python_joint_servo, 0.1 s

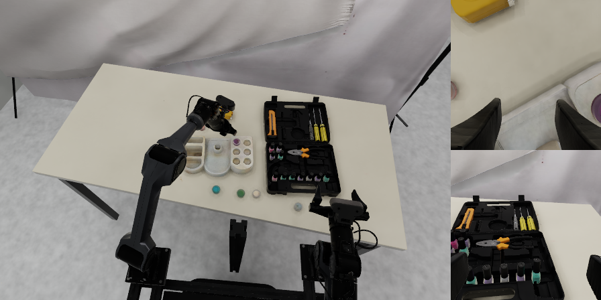R joints -6 -2 0 -2 23 1, 175 -314 188, 96 -19 -23, -19 -98 2, 100. L joints -20 136 -115 -2 55 11, 494 46 75, 25 -16 -95, -55 -83 -1, 44. Camera -132 15 962, 51 1 -86, 0 -100 -2
right.servo_j([-0.108, -0.037, -0.007, -0.031, 0.395, 0.015])
right.gripper.move(0.100)
left.servo_j([-0.342, 2.381, -2.007, -0.043, 0.960, 0.187])
left.gripper.move(0.044)

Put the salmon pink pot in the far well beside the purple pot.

left.servo_j([-0.276, 2.343, -1.901, -0.050, 0.794, 0.128])
left.gripper.move(0.043)
